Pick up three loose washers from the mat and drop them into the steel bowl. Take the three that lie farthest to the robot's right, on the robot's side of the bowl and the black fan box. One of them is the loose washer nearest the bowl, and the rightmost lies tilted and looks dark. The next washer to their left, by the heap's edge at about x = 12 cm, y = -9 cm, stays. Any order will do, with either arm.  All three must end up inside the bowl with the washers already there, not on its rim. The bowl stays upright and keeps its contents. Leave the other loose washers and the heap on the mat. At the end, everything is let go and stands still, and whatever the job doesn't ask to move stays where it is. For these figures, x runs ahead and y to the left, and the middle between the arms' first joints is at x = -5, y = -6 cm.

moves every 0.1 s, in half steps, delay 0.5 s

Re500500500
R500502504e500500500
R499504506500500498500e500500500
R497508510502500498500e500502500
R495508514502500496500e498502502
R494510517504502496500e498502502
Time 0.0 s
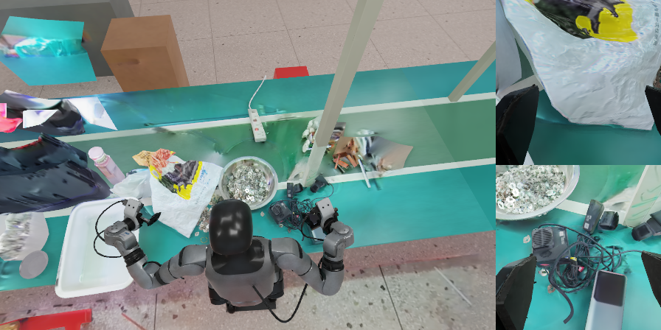C559 R554737345464557574591502542080e558734279 L400743351538557573590495456080e412732287

R494512521505502494500e500502502
R489512525507500495500e498504502
R487514525507502495500e498504502
R485514527506504497500e498504502
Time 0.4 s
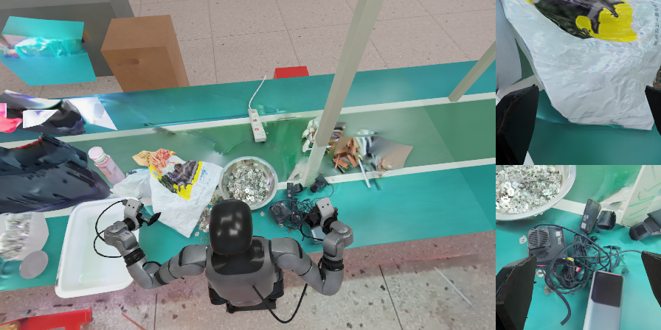C559 R555739347467557575591500541080e558734279 L400743351538557573590495456080e412732287

R483514528508504497500e498504504
R481514530508504497500e498504504
R481512532510506499500e498506504
R479512532510508501500e498506504
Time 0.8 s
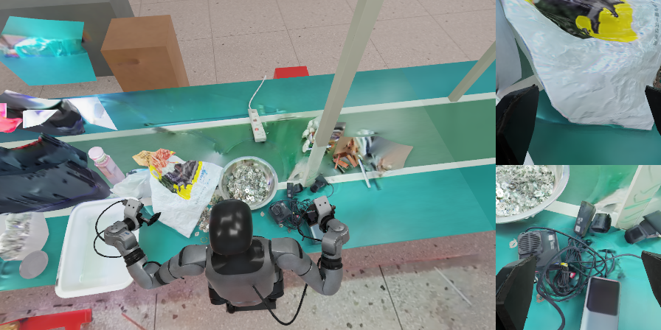C559 R554741351471556577592496538080e558734279 L400743351538557573590495456080e412732287

R475510532512508501500e496506504
R475510530512510503500e496506504
R473508527512512505500e496506504
R473508525511514507500e496508504
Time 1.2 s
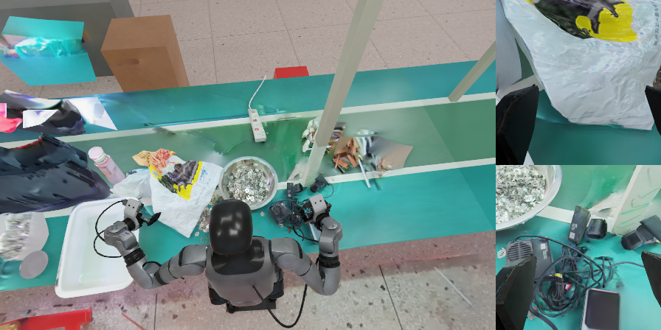C559 R553745355476554581594493533080e557735279 L400743351538557573590495456080e412732287

R471508523509516509500e496508504
R472508519509518511500e496508504
R472510515507520513500e496508504
R473512509505522513500e494508503
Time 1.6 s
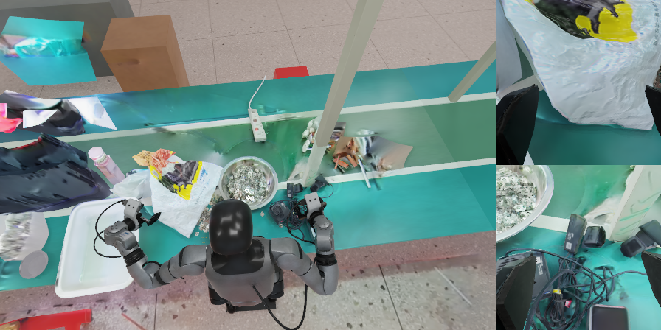C559 R550748360483550585597492525080e556736279 L400743351538557573590495456080e412732287

R476516503501522514500e494508503
R476516499499524514500e494508503
R478518496496524516500e494508503
R477520490494526515500e494508503
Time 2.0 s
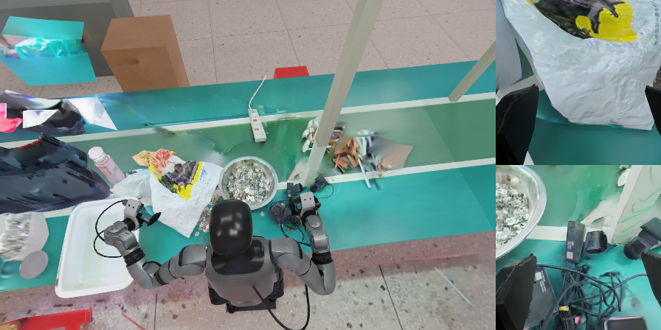C559 R547751364492546588599496511080e555737280 L400743351538557573590495456080e412732287

R480524484492526515500e494508501
R478526480488526515500e494506501
R479528474486524515500e494506503
R479530470482524514500e494506501
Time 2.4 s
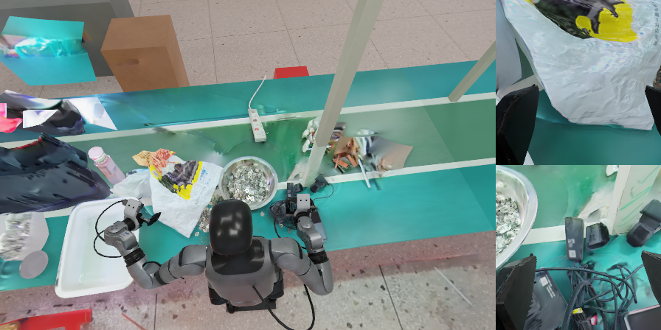C559 R546755363504548587600502495080e554738280 L400743351538557573590495456080e412732287

R479528466483522512500e494506501
R480530462479522510500e494506501
R480528462479520510500e494506501
R478526459479518510500e494506501
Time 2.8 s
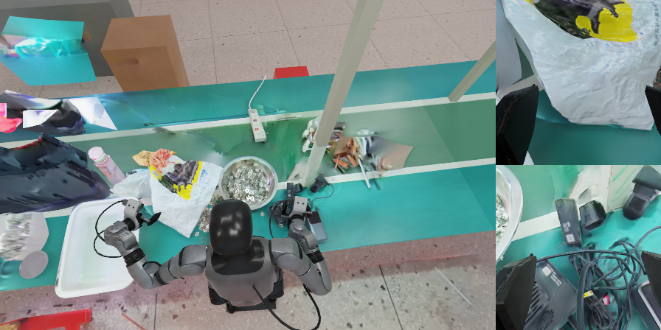C559 R544761359516556581597507476080e553739280 L400743351538557573590495456080e412732287

R478522459481514508500e494504499
R478520461481512508500e494504499
R480518462481512506500e494504499
R481514466483510506500e496504502
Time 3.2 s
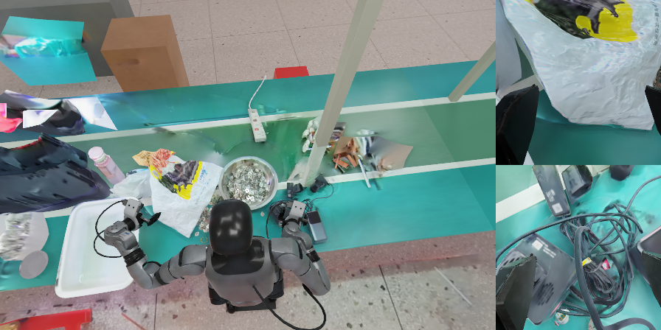C559 R543768352526567570592506460080e552740280 L400743351538557573590495456080e412732287

R483510472485506505500e496504502
R482506478489504505500e496504502
R484502484493502505500e496504502
R485498490e498502500
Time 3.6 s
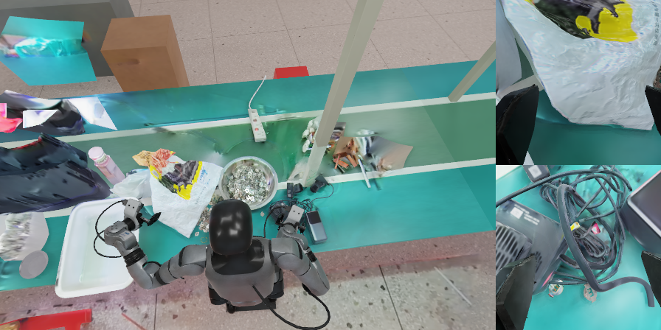C559 R542772345530576557587502451080e552740280 L400743351538557573590495456080e412732287

R486496497e498502502
R488496501
R488494503
R488496501
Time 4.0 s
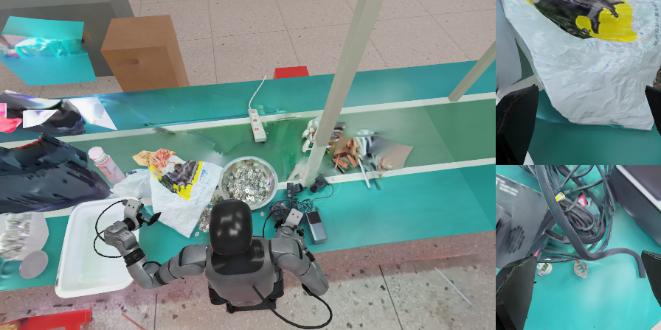C559 R541775340533581549584498447080e551741280 L400743351538557573590495456080e412732287

R490496501
R492496501
R496496502
hold
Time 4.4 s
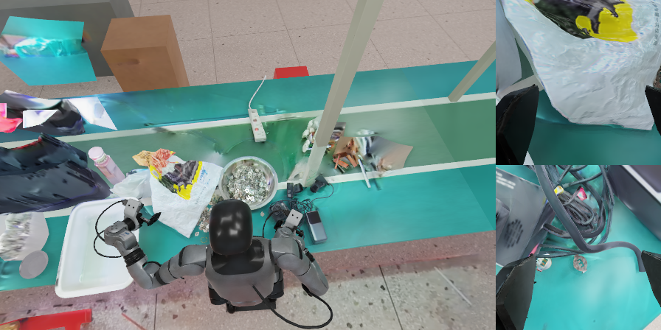C559 R540775340532582548584498446080e551741280 L400743351538557573590495456080e412732287

hold
hold
hold
R500512500498500500460
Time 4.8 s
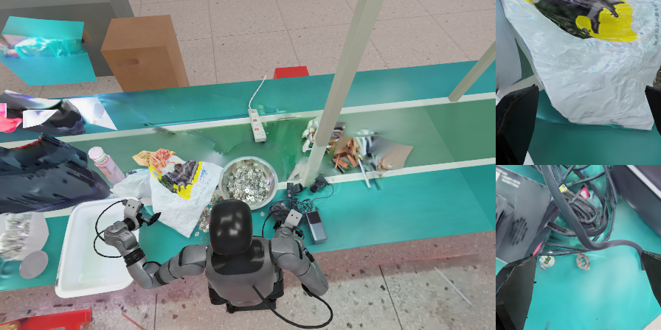C559 R539774340531581549585500447080e551741280 L400743351538557573590495456080e412732287

R498524500498500500460
R500536500498502500462
R502536500500502498481
R504536500500500496492
R504536500
